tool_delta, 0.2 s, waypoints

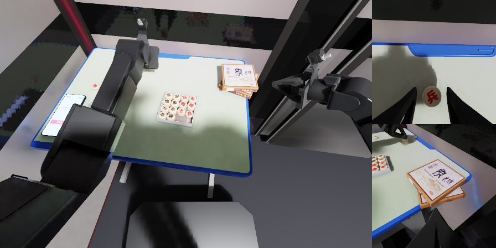R 273 373 358, -67 43 60, 67 0 75, 0. L -133 407 511, 7 72 69, 99 0 -11, 41. Base. Camera 449, 0 86 51, 100 0 0

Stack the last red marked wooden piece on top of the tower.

R500500500500500500500 L498500500500498500501 B500500500
